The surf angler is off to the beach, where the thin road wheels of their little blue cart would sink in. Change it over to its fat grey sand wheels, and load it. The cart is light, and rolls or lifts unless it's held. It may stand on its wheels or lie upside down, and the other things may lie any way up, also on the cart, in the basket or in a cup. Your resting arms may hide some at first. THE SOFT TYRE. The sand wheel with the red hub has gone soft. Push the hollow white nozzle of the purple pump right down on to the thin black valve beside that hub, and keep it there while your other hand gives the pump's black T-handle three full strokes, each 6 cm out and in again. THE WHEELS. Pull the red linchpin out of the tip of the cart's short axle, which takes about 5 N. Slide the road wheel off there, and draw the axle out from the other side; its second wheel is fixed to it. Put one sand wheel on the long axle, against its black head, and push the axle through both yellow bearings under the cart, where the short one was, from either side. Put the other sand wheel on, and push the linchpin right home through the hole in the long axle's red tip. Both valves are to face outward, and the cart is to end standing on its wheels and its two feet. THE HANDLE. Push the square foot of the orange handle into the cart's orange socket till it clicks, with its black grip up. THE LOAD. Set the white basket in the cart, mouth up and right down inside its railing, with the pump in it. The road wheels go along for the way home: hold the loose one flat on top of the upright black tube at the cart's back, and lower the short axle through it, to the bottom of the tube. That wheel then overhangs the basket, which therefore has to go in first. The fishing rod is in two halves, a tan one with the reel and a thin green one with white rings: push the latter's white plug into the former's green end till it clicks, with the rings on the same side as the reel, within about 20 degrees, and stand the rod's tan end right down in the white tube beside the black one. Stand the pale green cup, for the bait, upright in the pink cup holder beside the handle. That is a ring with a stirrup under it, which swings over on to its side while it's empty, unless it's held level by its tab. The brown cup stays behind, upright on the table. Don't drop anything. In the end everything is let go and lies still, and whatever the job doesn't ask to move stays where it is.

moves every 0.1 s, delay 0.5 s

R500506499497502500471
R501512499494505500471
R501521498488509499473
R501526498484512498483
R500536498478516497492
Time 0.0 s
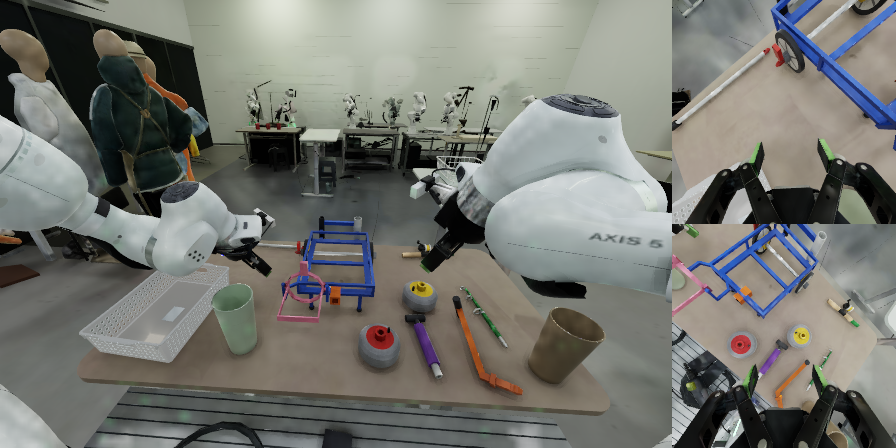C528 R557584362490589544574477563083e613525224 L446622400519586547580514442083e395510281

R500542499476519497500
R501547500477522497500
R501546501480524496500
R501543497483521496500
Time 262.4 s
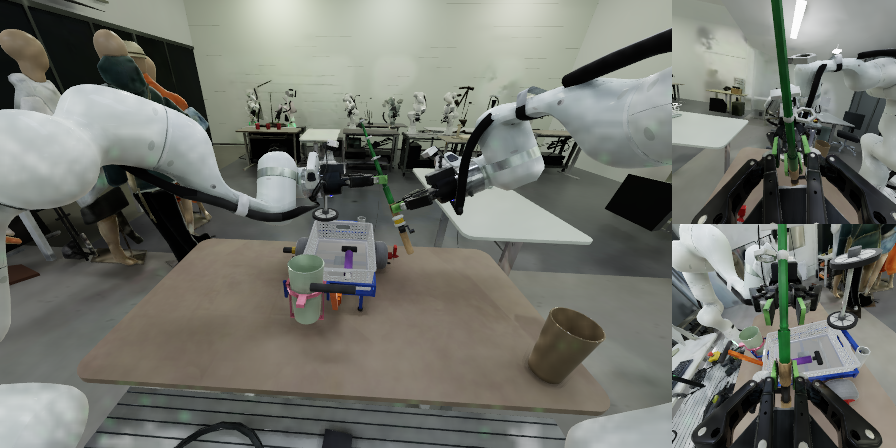C528 R541575408410543501512525596020e600513291 L537554413599489491488476404035e405525329

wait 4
L492501501
L484501503
L476502502
L474502500
L471503500
L467502501
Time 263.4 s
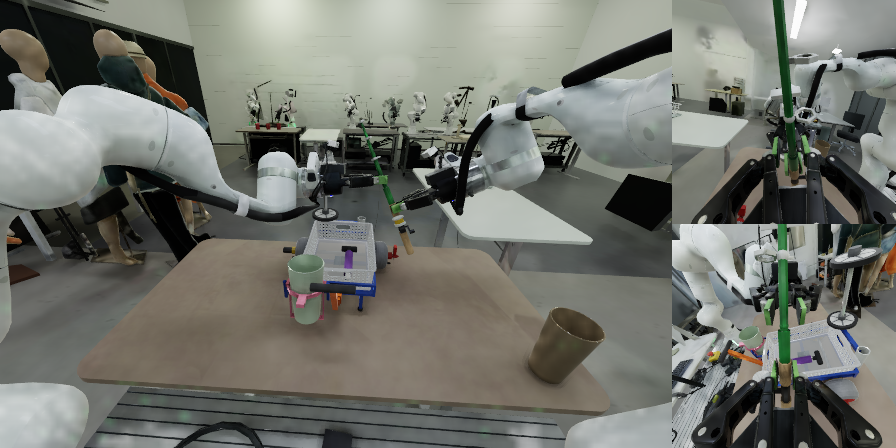C528 R541575408410543501512525596020e600513292 L537554414599489491488476404035e404525329

R498499507501503501490 L453498500499500500500
R496498514502505502490 L442494498
R490496527503511505490 L436487495
R486495535503515506490 L439484493
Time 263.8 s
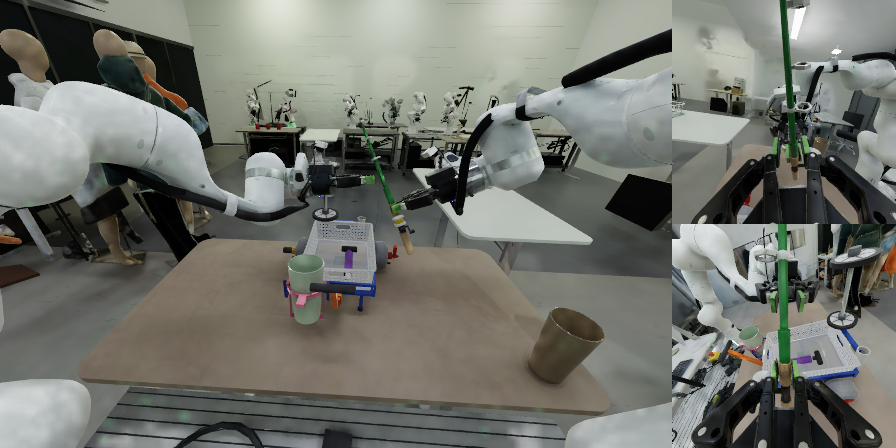C528 R541575408410543501512525596020e600513292 L528555415599489491488476404035e401524327

R483492546506519507490 L450487494
R482488551509520507490 L458491495501500500500
R482485554513520508490 L472496497
R483484552516520507490 L480497497
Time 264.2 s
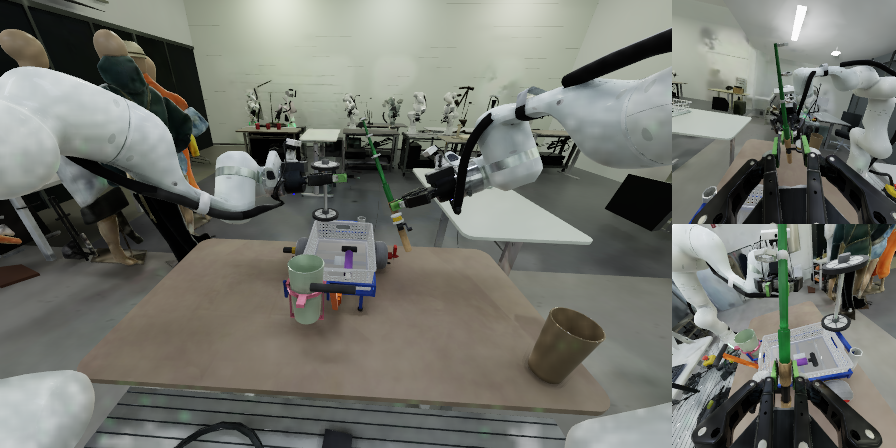C528 R540574412409541507517523596020e599513292 L507554416599489491489475404035e397519320

R486486548516519507490 L492498498
R486489544514518507490 L497498498
R489496537511515506490
R492504531509513505490
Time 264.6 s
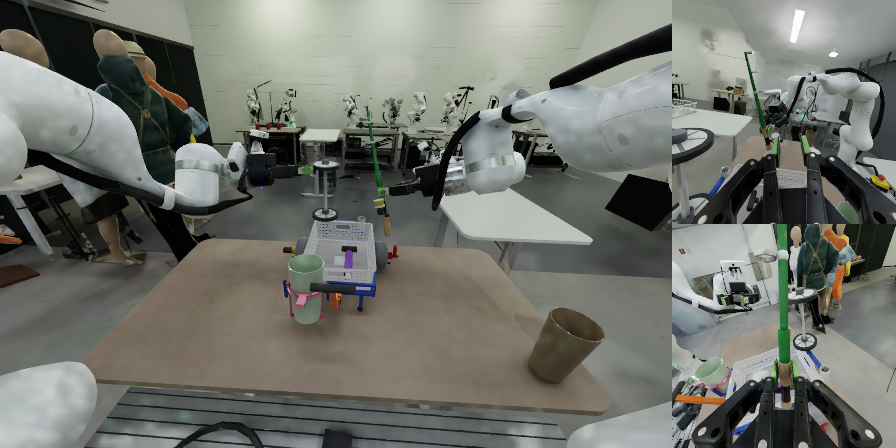C528 R534569432411529535540516590020e598514295 L487549415599489491488475404035e394515312

R494506520506509504490
R497507514503506502490
R499504505
hold
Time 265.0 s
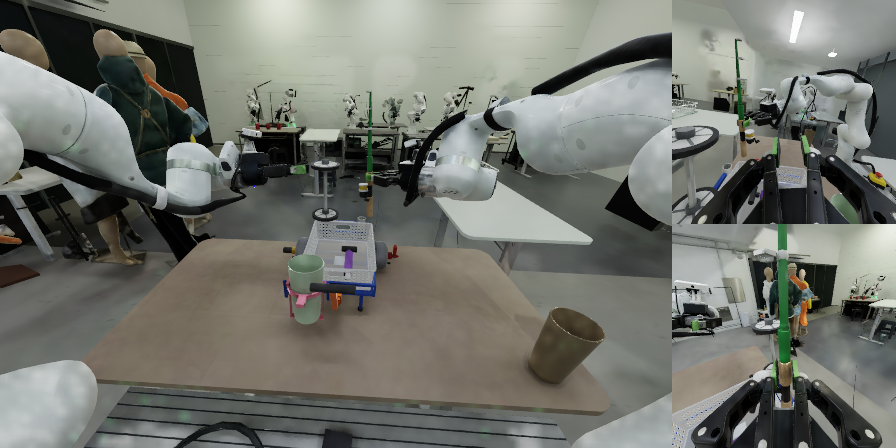C528 R528564451422510561562503579020e595517303 L484549414599489491488476404035e394515311

hold
hold
hold
hold
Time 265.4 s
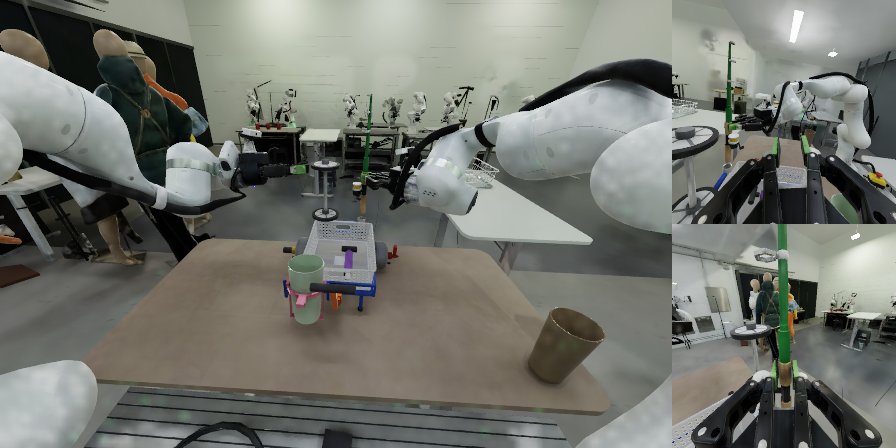C528 R526566459429501570570500571020e594520310 L483548414599490491488476404035e394515311

hold
hold
hold
hold
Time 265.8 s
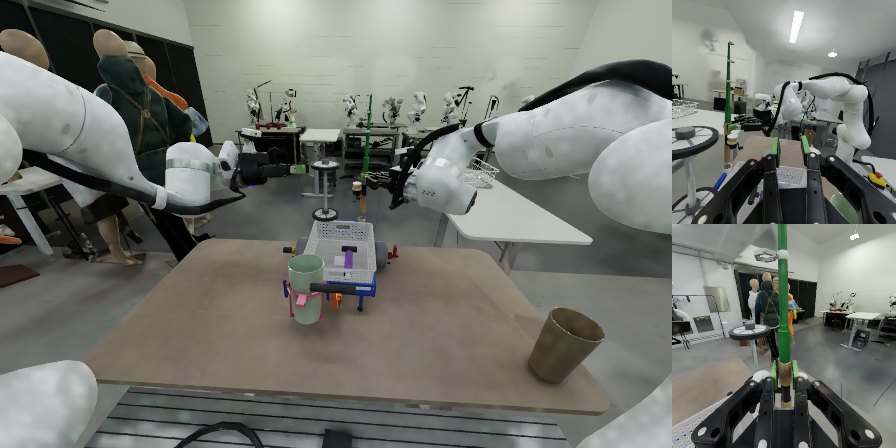C528 R526566459429502570570500571020e594521310 L483548414599489491488476404035e394515310

R499504500501500501490
R499509499
R499511500
R500510501
R500509501
R500512501
R500517501
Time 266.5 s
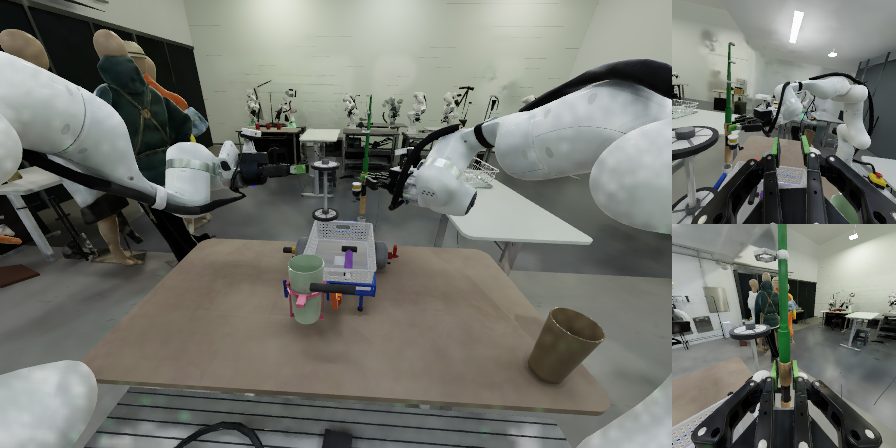C528 R526567459429501571571500571020e594521310 L483548414599489491488476404035e394515310

R500521501
R500524500
R500524501
R500520501
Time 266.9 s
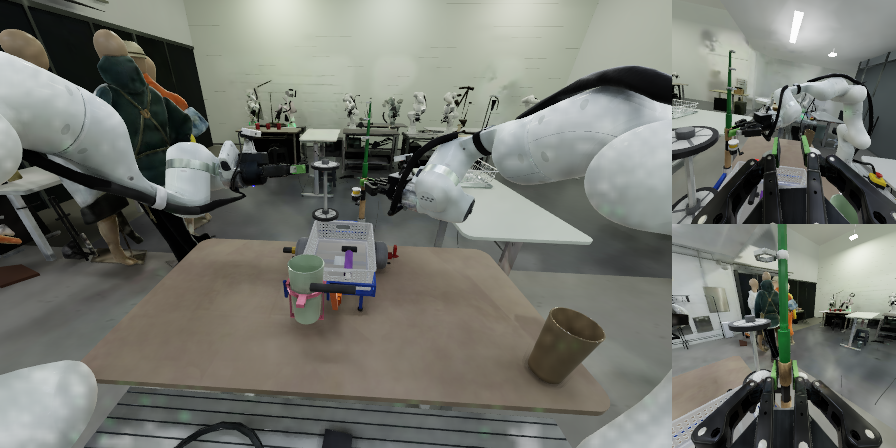C528 R526572459429501571571500571020e594521311 L483548414599489491488476404035e394515310

R499516501
R500511501
R500509501
R500505501
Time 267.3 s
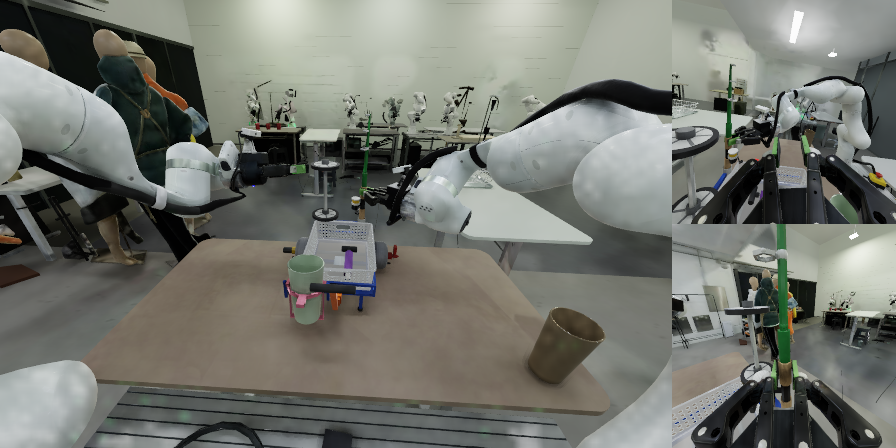C528 R526581459429501571571500571020e595523314 L483548414599489491488476404035e394515310

hold
hold
hold
hold
